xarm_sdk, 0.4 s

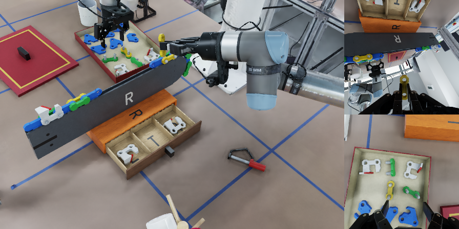R 348 -333 69, 7 9 -99, 100 1 8, 88. L 423 65 336, 40 -86 -33, 90 29 32, 15. Camera 936 621 904, -47 -46 -75, -75 66 7
right.set_servo_cartesian([347.5, -333.1, 68.9, 175.6, -5.0, 90.9])
right.set_gripper_position(850)
left.set_servo_cartesian([423.0, 65.2, 336.2, 135.8, 63.0, 67.2])
left.set_gripper_position(143)

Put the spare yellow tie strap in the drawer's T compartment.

right.set_servo_cartesian([292.7, -468.9, 67.3, 179.6, 16.5, 95.2])
left.set_servo_cartesian([423.0, 65.2, 336.2, 136.0, 62.9, 67.3])
left.set_gripper_position(4)
